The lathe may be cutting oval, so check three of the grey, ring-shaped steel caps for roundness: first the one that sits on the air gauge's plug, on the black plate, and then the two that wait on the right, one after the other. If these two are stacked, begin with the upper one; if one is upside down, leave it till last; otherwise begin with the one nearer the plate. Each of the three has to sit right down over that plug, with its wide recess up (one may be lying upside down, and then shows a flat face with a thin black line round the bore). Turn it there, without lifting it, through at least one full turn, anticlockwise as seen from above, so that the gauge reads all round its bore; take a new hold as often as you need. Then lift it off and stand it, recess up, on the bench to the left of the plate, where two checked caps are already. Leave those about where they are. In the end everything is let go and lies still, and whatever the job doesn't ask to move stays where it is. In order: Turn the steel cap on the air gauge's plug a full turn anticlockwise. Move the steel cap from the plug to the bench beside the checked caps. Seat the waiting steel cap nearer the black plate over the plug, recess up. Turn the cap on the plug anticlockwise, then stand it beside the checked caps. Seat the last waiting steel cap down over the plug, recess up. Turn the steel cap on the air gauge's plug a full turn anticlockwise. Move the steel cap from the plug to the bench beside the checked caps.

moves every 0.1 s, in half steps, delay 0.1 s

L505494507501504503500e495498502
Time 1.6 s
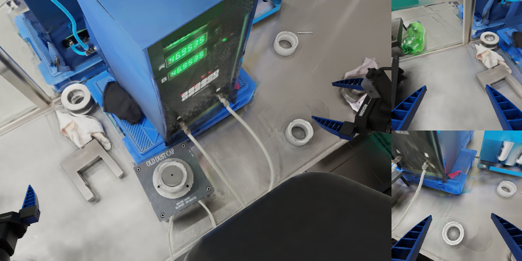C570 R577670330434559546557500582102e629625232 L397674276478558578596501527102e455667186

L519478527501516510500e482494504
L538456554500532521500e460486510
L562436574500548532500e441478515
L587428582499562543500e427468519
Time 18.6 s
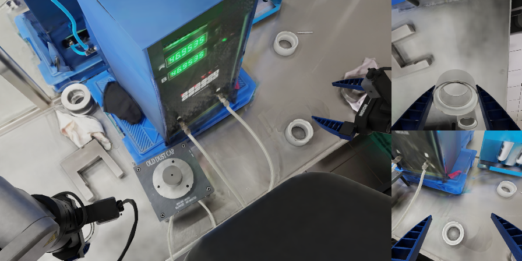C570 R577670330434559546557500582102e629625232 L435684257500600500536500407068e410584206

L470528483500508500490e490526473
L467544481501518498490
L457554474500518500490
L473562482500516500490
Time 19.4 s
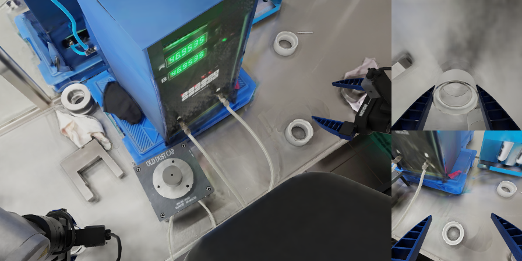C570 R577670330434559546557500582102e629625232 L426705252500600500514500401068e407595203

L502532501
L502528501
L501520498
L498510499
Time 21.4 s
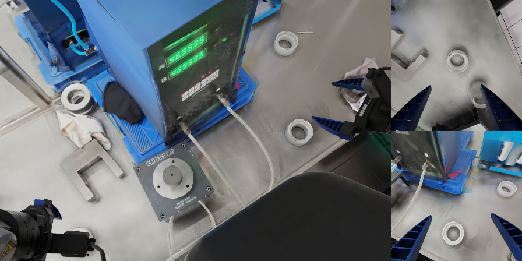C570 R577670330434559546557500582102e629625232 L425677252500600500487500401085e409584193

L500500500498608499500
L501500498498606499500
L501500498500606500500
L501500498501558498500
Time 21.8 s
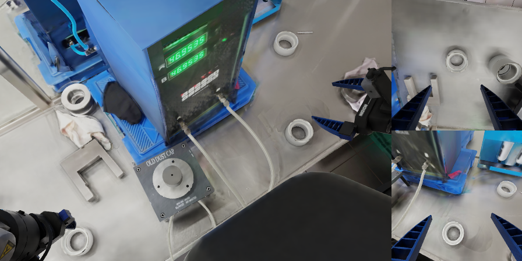C570 R577670330434559546557500582102e629625232 L425677252499600500418499443085e408585193

L501500498499512497500
L500502500
hold
hold
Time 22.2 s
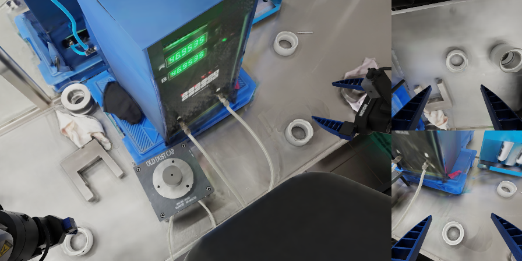C570 R577670330434559546557500582102e629625233 L425677252500600500410500456085e408585192

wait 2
R492506498498496499500e501502507
R465520492495486497500e506506526
R435538481490474494500e509510553
R414554470484462488500e511512578
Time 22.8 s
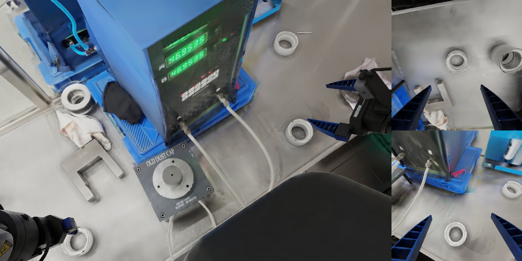C570 R572673329432562540552502586102e630626237 L425677252500600500410500456085e408585193

R406564458483452481500e508510599
R416568453486448472500e503504612
R443570451487446463500e496494620
R471566458491446456500e490482623
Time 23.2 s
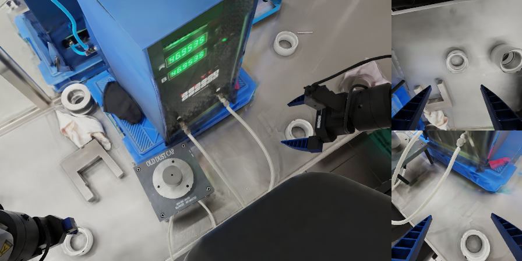C570 R555689319439579505517507598102e631626259 L425677252500600500410500456085e408585193

R507560476499452449500e486470618
R537548496504458445500e482460605
R557532514508464445500e479454594
R567516531512472450500e480452576
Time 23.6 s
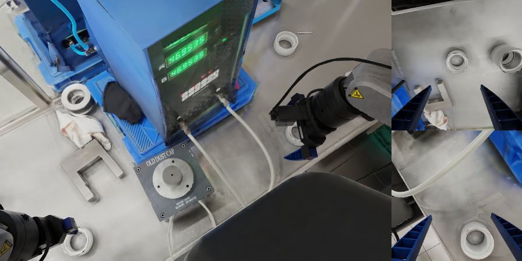C570 R560699316470595493492505600102e628621278 L425677252500600500410500456085e408585193

R569504537513480457500e482454556
R556496534512486467500e486462540
R536494522507492479500e492476523
R515496511503496490500e497492510
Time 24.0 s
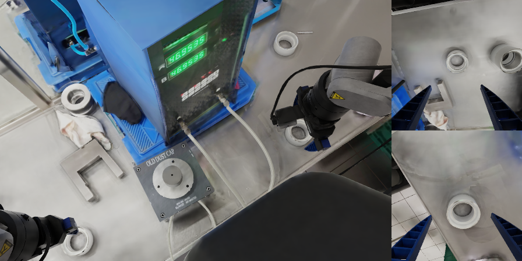C570 R572700323498600499480500598102e625613289 L425677252500600500410500456085e408585193

R502498504
hold
hold
hold
R502512501500500500483
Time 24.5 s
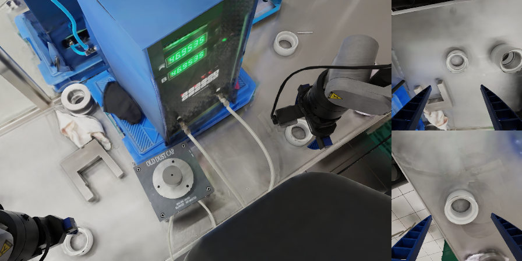C570 R573700324500600500478500598102e625612291 L425677252500600500410500456085e408585193

R501524503500500500483
R499526502499502502490e496486511
R497526501e496478516
R505526503
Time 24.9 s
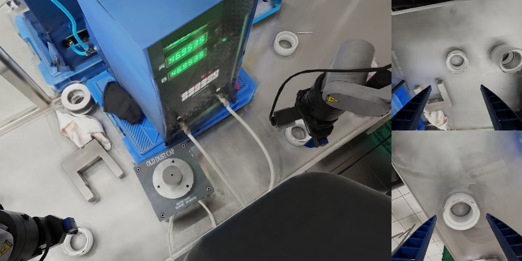C570 R573704324499600500479500598086e624612291 L425677252500600500410500456085e408585193

R500528500
R498530499
R497530498e493502508
R497518498e493490512
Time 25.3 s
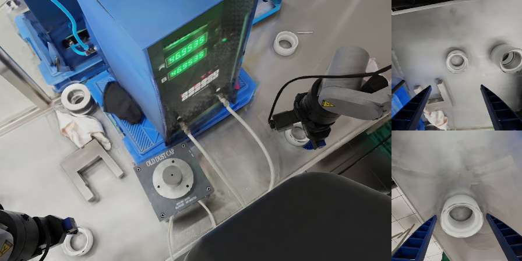C570 R574710324500600500479500598085e623613292 L425677252500600500410500456085e408585193

R502506501
R499504502
R499504502500500500469
R497502501500500500469
